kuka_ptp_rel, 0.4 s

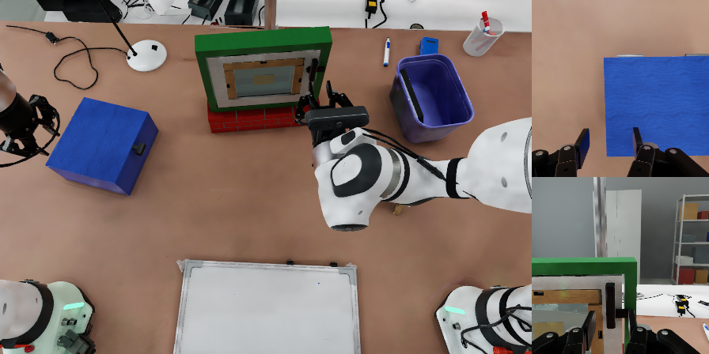R joints 54 9 2 -137 -123 116 151, 494 -122 286, 99 9 -8, 9 -100 2, 40. L joints -10 -31 5 -156 3 125 -83, 358 507 244, 0 0 -100, 97 -25 0, 50. Camera 0 2 927, 38 0 -93, 1 -100 1

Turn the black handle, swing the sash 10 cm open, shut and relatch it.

R: PTP_REL {A1 -0.15, A2 -0.18, A3 0.06, A4 -0.13, A5 -0.37, A6 0.26, A7 0.11}
R: GRIP(40.4)
L: GRIP(49.7)
